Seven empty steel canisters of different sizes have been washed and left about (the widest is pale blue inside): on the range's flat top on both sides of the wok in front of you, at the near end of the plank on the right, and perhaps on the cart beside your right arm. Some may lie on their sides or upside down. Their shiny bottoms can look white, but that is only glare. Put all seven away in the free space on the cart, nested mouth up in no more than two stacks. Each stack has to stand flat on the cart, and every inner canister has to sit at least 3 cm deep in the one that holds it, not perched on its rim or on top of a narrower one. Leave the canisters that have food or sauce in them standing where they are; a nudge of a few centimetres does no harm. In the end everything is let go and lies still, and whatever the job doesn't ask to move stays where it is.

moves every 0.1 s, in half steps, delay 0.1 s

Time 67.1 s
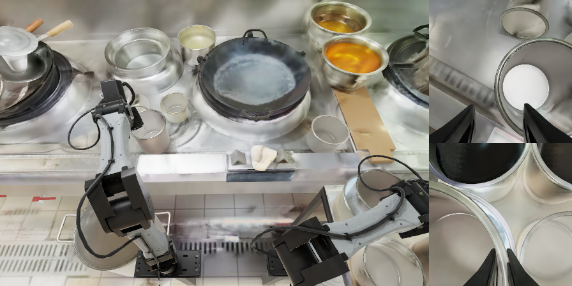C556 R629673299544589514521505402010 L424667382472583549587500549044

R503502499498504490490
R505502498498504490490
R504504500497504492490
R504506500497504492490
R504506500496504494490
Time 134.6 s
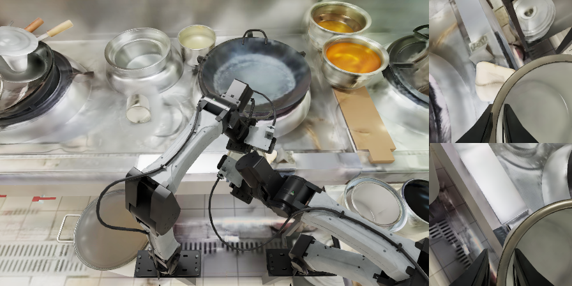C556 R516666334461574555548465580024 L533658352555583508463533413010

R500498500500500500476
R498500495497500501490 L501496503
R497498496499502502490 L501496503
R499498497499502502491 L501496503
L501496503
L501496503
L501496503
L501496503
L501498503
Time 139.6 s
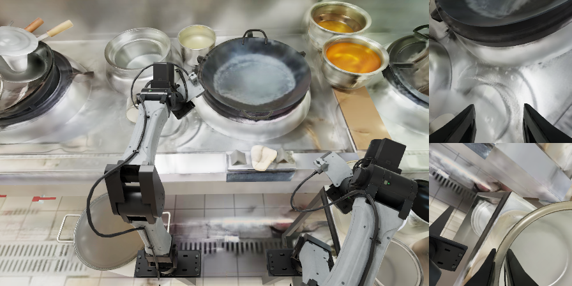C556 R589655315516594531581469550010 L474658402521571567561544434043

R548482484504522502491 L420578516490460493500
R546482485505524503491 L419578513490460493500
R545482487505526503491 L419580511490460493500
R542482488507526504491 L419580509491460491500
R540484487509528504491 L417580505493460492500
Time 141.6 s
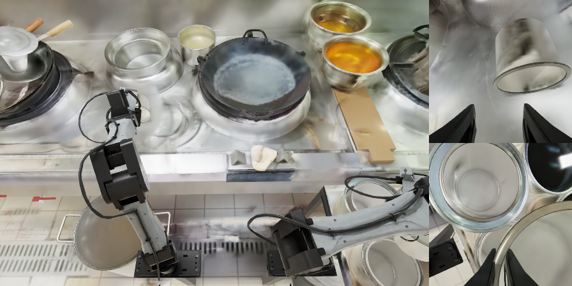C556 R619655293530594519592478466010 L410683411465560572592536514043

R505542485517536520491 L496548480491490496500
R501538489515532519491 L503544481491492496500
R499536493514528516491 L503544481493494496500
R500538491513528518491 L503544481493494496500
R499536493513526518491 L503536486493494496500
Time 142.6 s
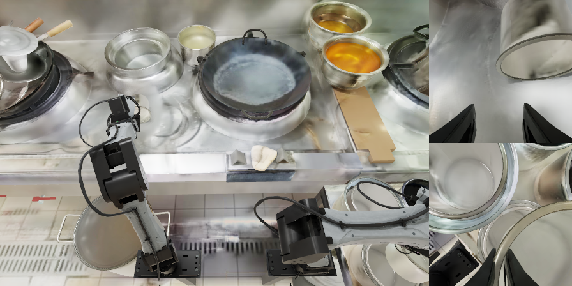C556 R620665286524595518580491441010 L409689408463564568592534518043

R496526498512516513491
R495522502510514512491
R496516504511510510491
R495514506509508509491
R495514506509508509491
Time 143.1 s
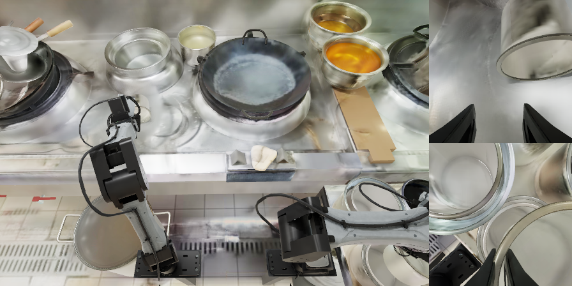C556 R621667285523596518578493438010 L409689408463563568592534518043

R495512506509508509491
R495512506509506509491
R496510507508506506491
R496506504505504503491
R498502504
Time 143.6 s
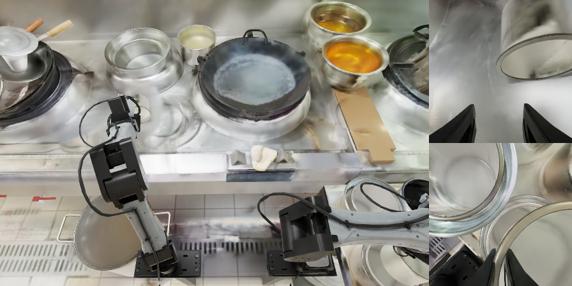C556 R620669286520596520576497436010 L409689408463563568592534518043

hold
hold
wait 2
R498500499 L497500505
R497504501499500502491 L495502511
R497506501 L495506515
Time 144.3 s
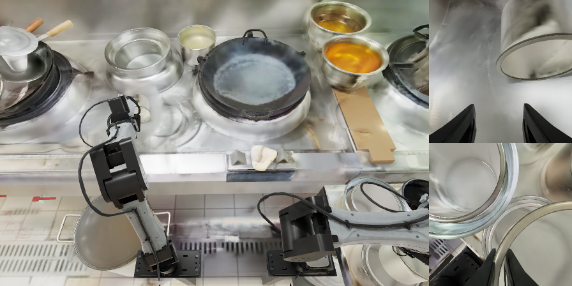C556 R620669286520596521576498435010 L409689408463564568592534518043

R499506502 L492508521
R499508502 L490504524
R499508502497498501491 L487494530
R498506504 L487486531505500503500
R499506502 L487484531505500503500
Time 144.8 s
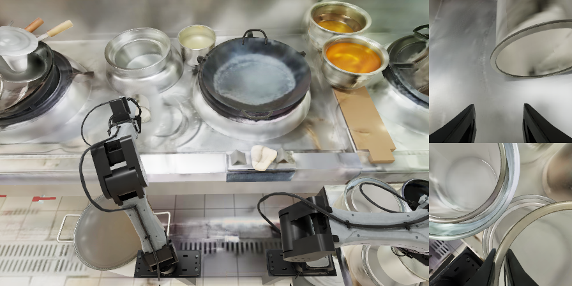C556 R620671286520596521575499434010 L409693409463565566592534518043

R499506502 L489488530505500503500
R497508501496498503491 L489492530
R497508501 L487494531
R499508502 L487492531
R499508502 L488490532505500503500
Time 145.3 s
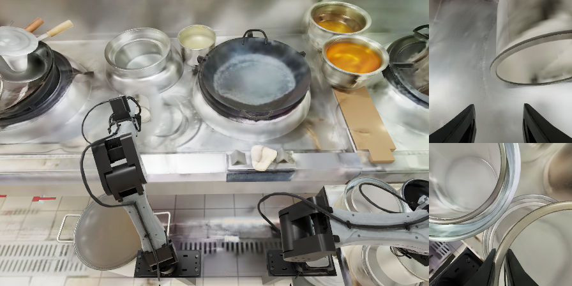C556 R620672286519596521575499434010 L408695412463565566592534518043

R497508501 L487490531505500503500
R497510501 L486490533505500503500
R498510499 L487490531505500503500
R498508499 L487492531505500503500
R500506500 L487492531
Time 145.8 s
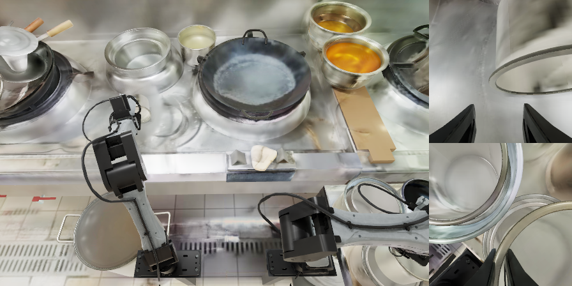C556 R620673287519596521575500434010 L407696415463565567592534518043

R500506500 L487492531
R499506502 L487494531
R499508502 L487492531
R499508502 L487494530
R499506502 L487494530
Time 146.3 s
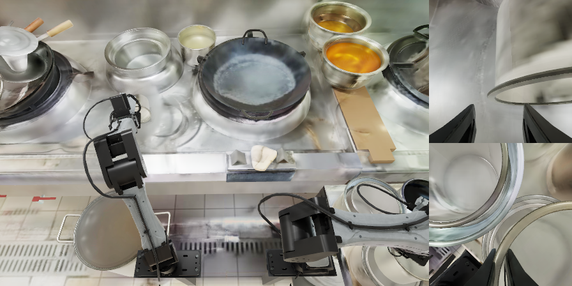C556 R620675287519596521575500434010 L405698418463564567592534518043

R499506502 L487496530
R500506500 L488494528
R500508500 L488496528
R501508503 L490496529
R502508505 L490498529
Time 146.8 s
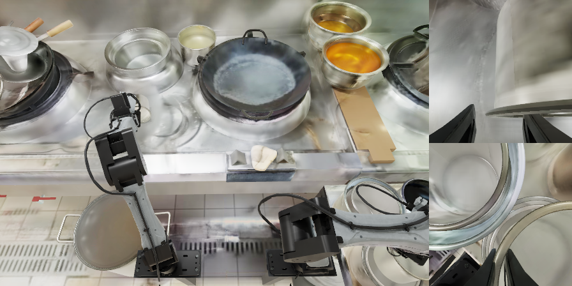C556 R620676287519596521575500434010 L404699422463564568592534518043

R503506504 L492500525
R502510501498500499491 L493496519
R502516501499500497491 L495494515
R496518498502500496491 L495490515
R493516496505498494491 L495490515
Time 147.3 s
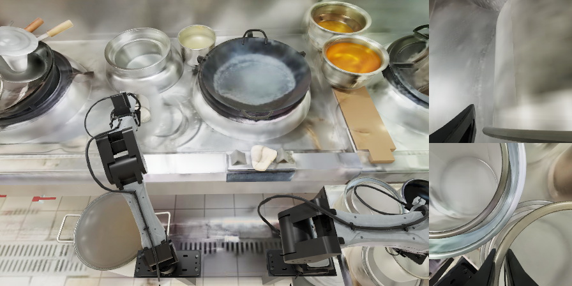C556 R621678288520595522575499434010 L404700423463564568592534518043

R493512496507498495491 L494490513
R495512497508496493491 L494492513
R494512499506494492491 L496494509
R494512499506492492491 L497498505
R493508501506492492491
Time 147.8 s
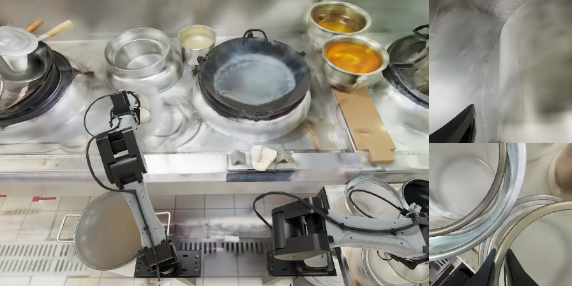C556 R620682286524594526574499432010 L403699425462563568592535519043

R496510500506492492491
R495510502506492492491
R496512500508492493491
R496512500508492493491
R498512504506492496491
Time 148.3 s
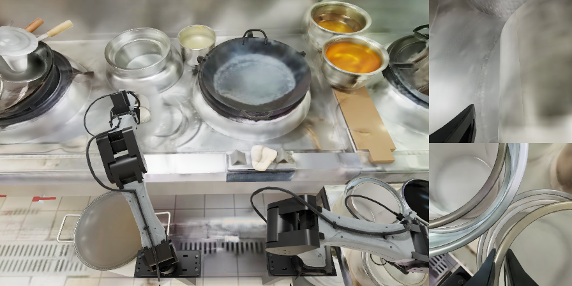C556 R619685285528591529573500432010 L403699425462563568592535519043

R499512506504490497491
R501512507504492500491
R500516504504494502491
R500516504504494502491
R501518503503494504491
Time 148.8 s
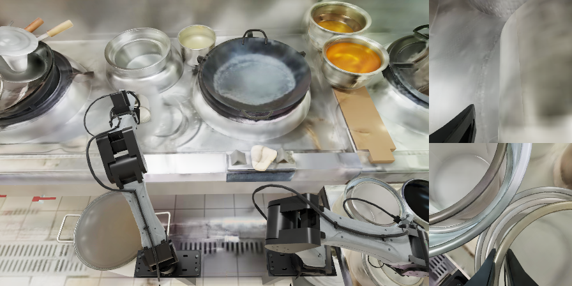C556 R619688285528591531574501433010 L403699425462563568592535519044

R501518503503494504491
R501520503504494504491
R500518504504494504491
R500518504504494506491
R499518506504494506491
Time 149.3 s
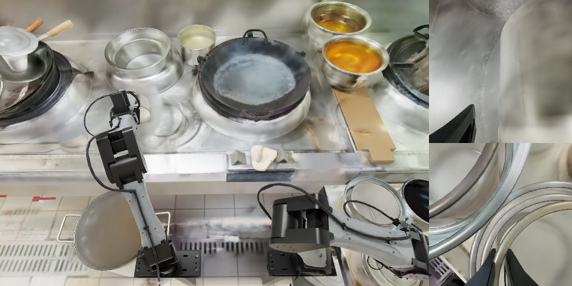C556 R619691285525591532574504433010 L403699425462563568592535519044

R499520506504494506491
R499522506504494506491
R496520507504494506491
R496514507503494504491
R496506507504494502491
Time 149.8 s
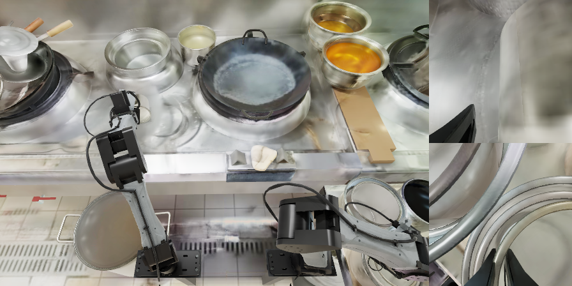C556 R619694285522592533574506433010 L403699425462563568592535519044

R497504505504494502491
R496504507504494502491
R497504505502494501491
R497502505
R497502505
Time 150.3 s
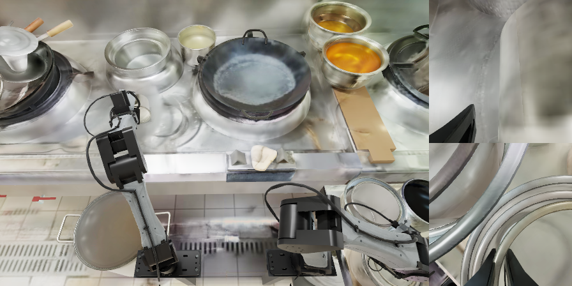C556 R619695285522592534575507434010 L403699425462563568592535519044

R497502505
R498502504
hold
hold
hold
R500498500500500500516 L500498500500500500460
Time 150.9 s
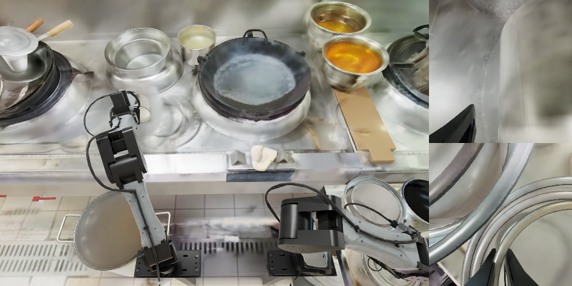C556 R619695285521591534575507434010 L403699425462563568592535519044

R501498498500500500516 L500500500500500500460
R501496498502500501512 L500498500502500501480
R500494500 L500498500500498500489
R501478498 L501500498500500500489
R501460498 L500498500500500500489
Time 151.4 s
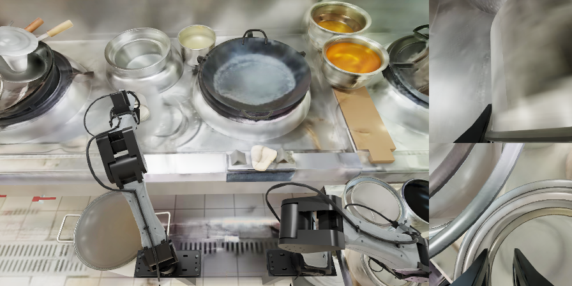C556 R620695285522591534576507435024 L403699425462563568592535519012

R503436495 L504478497
R508420493 L505458494501498498490
R519410494496496494500 L519432480499496493490
R529408496492492494500 L533408470498494486490
R536416518487482491500 L555390461499492479490
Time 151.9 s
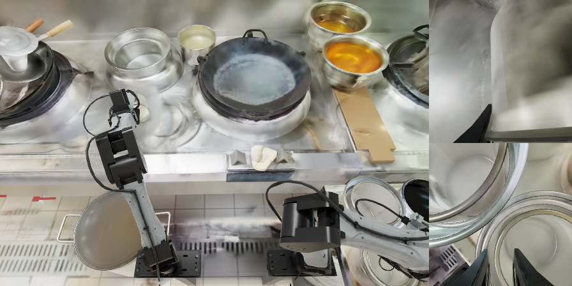C556 R620680285519591537577509437024 L404698421464570562593532518012

R539426538483474489500 L572376463504490475490
R530446555483474489500 L576374473512488477490
R521464562486480488500 L571370484519488480490
R512474560487486491500 L560374488521488481490
R508476560491490487500 L555386485519490480490
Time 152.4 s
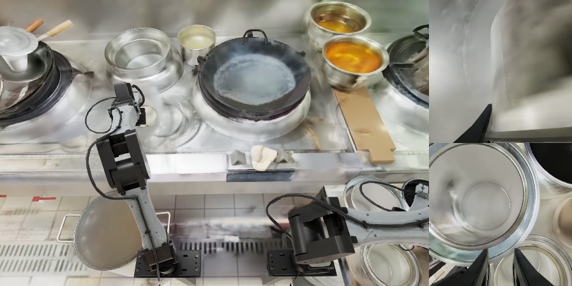C556 R624670300517591537591500458024 L417692410471582550596520521012

R504476563495494484500 L555394485519490480490
R495480567497494483500 L558396487520492483490
R495484542497502487500 L549402496521494486490
R487490540498504490520 L551408492519494485490
R479496546500504491520 L554418482515494483490
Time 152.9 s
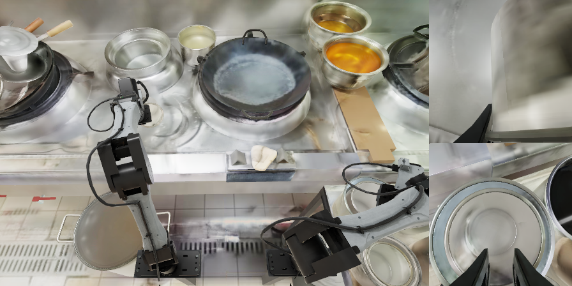C556 R623666315522589541595490470034 L425687405477585547596512526012

R472496560501500489509 L558418478513494482490
R480498539499506493500 L552418486516496486490
R478500536502508492500 L554424482514494485490
R472498542504506491500 L556432477513494484490
R463494551507504490500 L562434471509494482490
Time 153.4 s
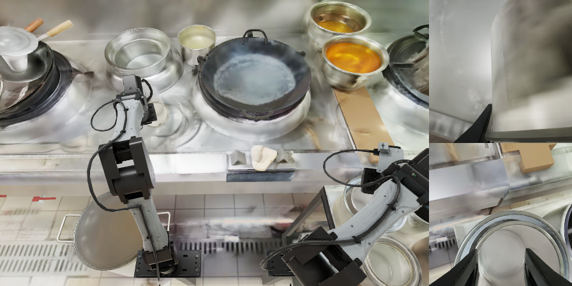C556 R616665329523585548597485480043 L433683401482588544595505530012

R477496533504508493500 L552438477513496484490
R475498532505510494500 L554442473511494483490
R470496538506508492500 L556448468507494481490
R459494546509504491500 L564452461504494479490
R474494529508510493500 L557454471506496483490
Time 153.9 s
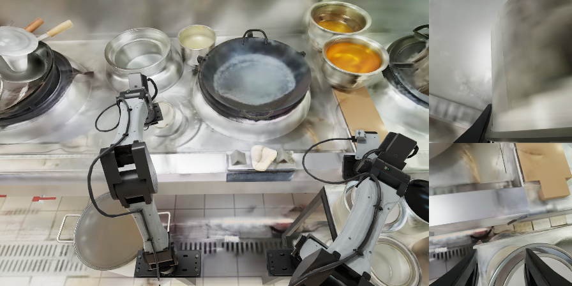C556 R605663342522579557597481488043 L441680396488590541594498534012

R473496527508510493500 L557454471508496484490
R466492532511510492500 L557456466507494481490
R455490540513506493500 L564456458504494479490
R474492525509510496500 L555456467506496483490
R473492522509512496500 L555458470506496483490
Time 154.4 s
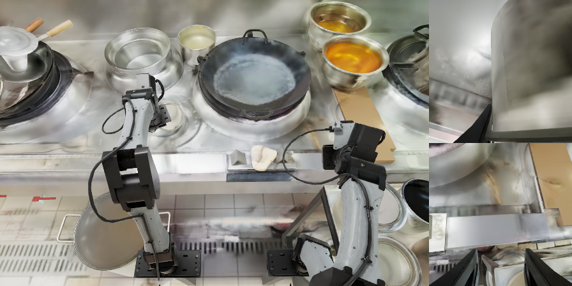C556 R594661351520574564598479494043 L450678391494592538593491536012

R464490527512510495500 L558460464504494479490
R450488533516506495500 L564462458502494479490
R471492521512510495500 L555462467504494482490
R470490519513510497500 L556460468504494482490
R461486521515508496500 L559462462503494481490
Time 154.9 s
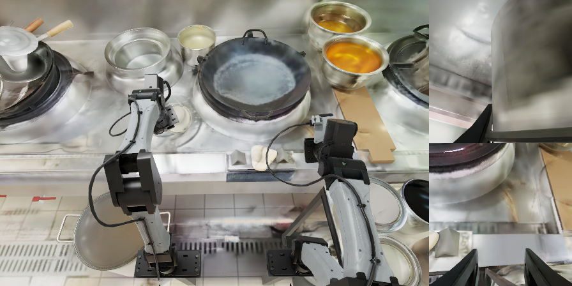C556 R582659358517568572597478499043 L458677386500594534590485540012

R447486525517504497500 L564462458500494478490
R467492517512510499500 L554464464503496481490
R469492513512510499500 L555464467504496479490
R459490515513508500500 L557466462502494479490
R445488517515504501500 L566466457500494478490
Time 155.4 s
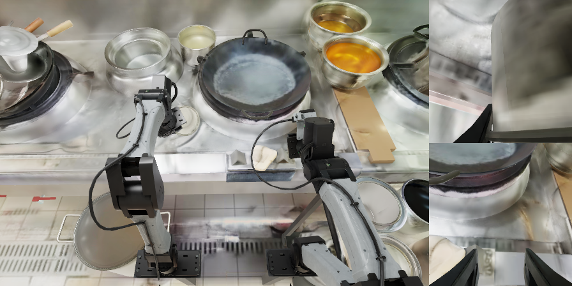C556 R567656364510560580597477505043 L467675381507595530587479544012

R464492513511508501500 L556466463501496480490
R464494509511508501500 L556466463501496480490
R454490506514506503500 L557466462499494479490
R441486506515502505500 L564466456498494477490
R464492504509506504500 L555466462499496479490
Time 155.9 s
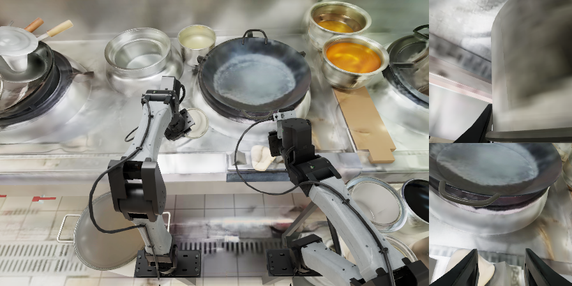C556 R552653366500552585597479513043 L477674377514595526584474548012

R464492500509506504500 L555466462499496479490
R453484496513504506500 L557466462498494477490
R437480495515500510500 L566464457496494476490
R462490496510504507500 L554466460497496479490
R464492491508504506500 L553466462497496479490
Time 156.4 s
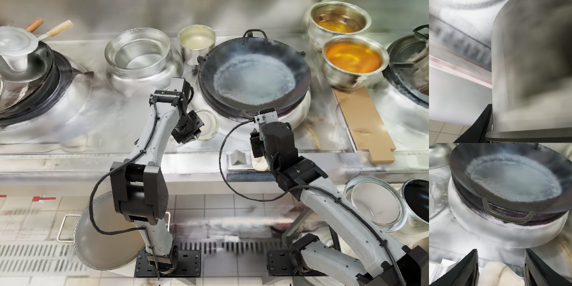C556 R537650365489546588596482521043 L486673372522595522580469552012

R463490488509504509500 L550468462497494479490
R459488488509502509500 L553468462497496479490
R469492491507504508500 L548466462499496479490
R486496497504508506500 L537468467500498482490
R490496497504510506500 L531470469499498484490
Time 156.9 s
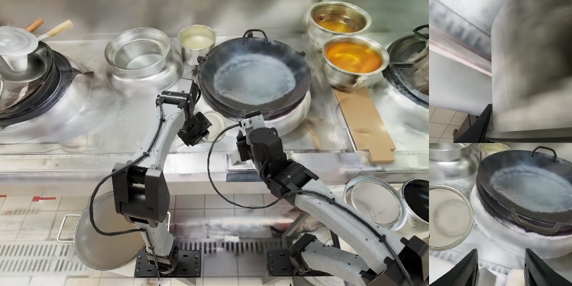C556 R527648363480541589595485528043 L493672369529594520575465556012

R493494496504510506500 L530470472500498487490
R493492496505510507500 L530472472500500487490
R498492499505510507500 L527470473502500487490
R498494499504510504500 L524470474502500487490
R498498499503510504500 L524470474502500487490
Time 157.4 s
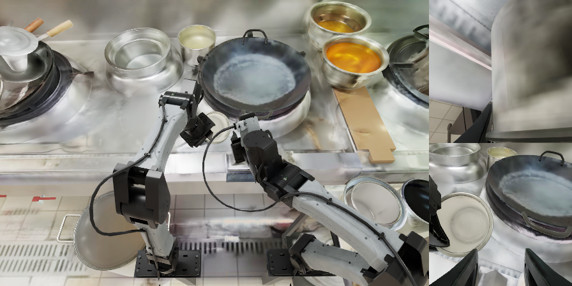C556 R522647361476539589594487531043 L496671368531593518573465558012

R498498499503510504500 L524470474502502487490
R502496501504510506500 L524470474504502488490
R505494503504512506500 L519470476504502488490
R512498504503512504500 L516470477505502489490
R513500504501512503500 L513472478504502491490
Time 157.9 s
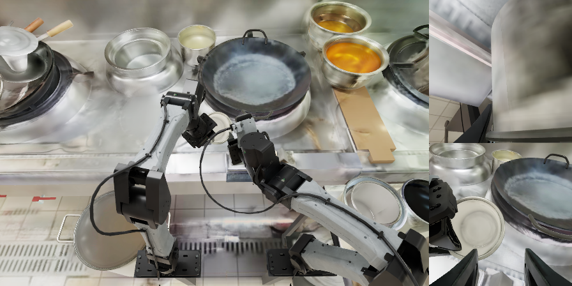C556 R520647360474538589594487533043 L498671367533593517572464559012

R513500504501514503500 L513472479504502491490
R513500504501514503500 L513472479504504491490
R513500504501514503500 L511476483504504491490
R513500504501512503500 L508486488503502495490
R510498503502508501500 L505498494
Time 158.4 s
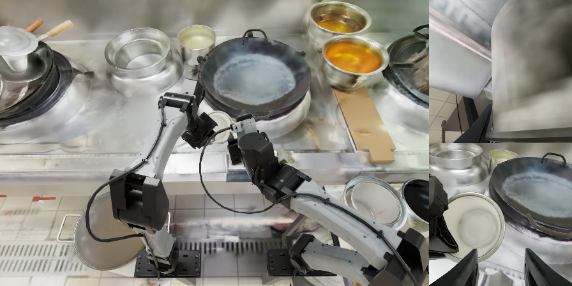C556 R521647361477538590595488529043 L499667365536591519571459558012

R506500501 L503504499
hold
L499504502
hold
hold
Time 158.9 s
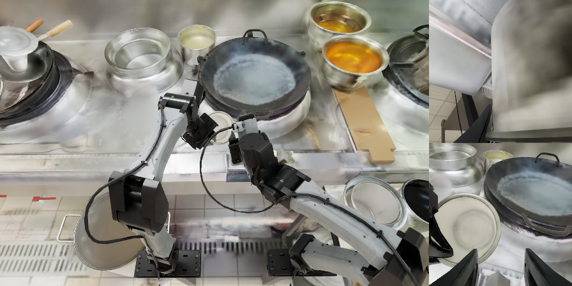C556 R522647361480537591596488526043 L499667364537591519571459558012

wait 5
R495508520496494504500
R488520541492492507500
R483534561487488509500
R479536563487488509500
R479518555492488512500
R477500546497490510500
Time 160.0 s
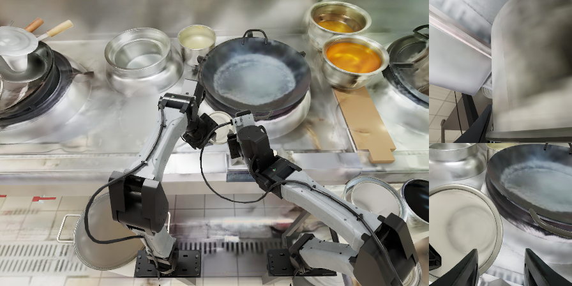C556 R520657370475544586595492531043 L499667364537591519571459558012

R478488543502492510500
R482486540503494508500
R487488534504496506500
R490484529504498504500
R493482528
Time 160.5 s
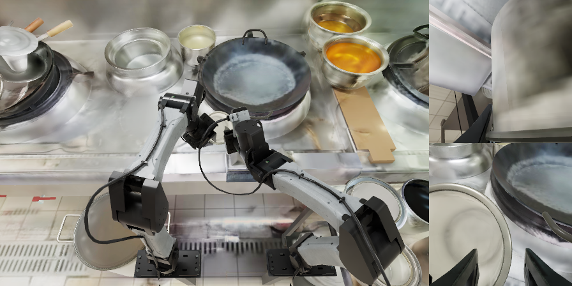C556 R517660375472544585594495533043 L499667364537591519571459558012

R493480528
R494480530
R494480530
R495480527
R498478521
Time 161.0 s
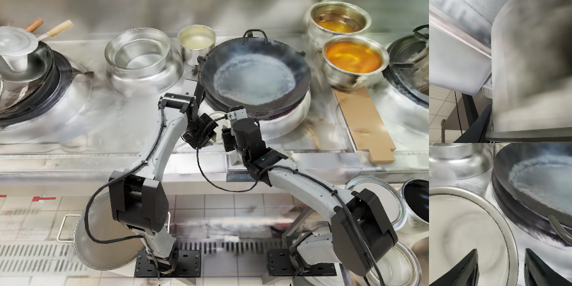C556 R515661378472544585594496533043 L499668364537591519571460558012

R500476518
R501474516
R501474516
R501480512
R499490506
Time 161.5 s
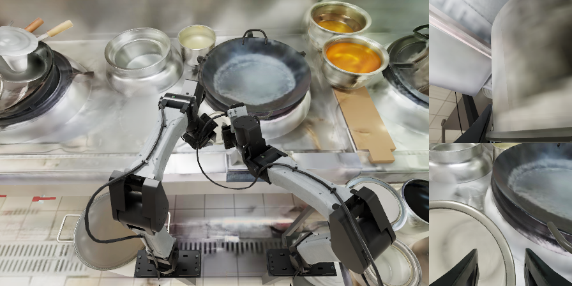C556 R516659380471542586594497533043 L499668364536591518571460558012

R499498502500498500480
R499500502500500500480
R500500500500500500490
hold
hold
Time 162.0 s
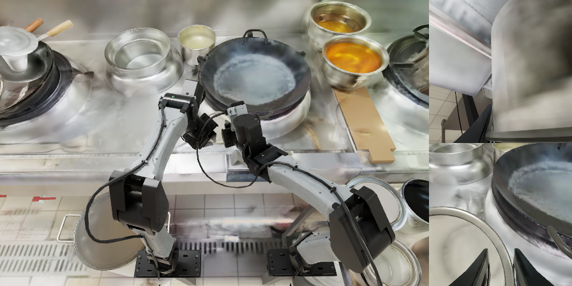C556 R515659380471542586594496534024 L499668364536591518571460558012

hold
R500498500500500500476
R500498500500500500476
R498500499500498500490
R496500498500498500490
R496500498500498500490
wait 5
L498498499500502500515
L498498499500502500515
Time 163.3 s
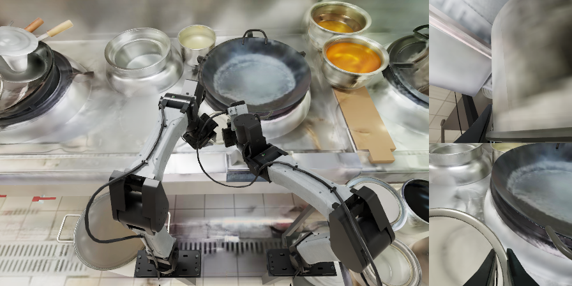C556 R516659381471542586594497533011 L500668365537591519571460558014

L500498500500500500512
R503494499
R506494501
R506492501
R504494500
R504494500
R504494500 L492478494
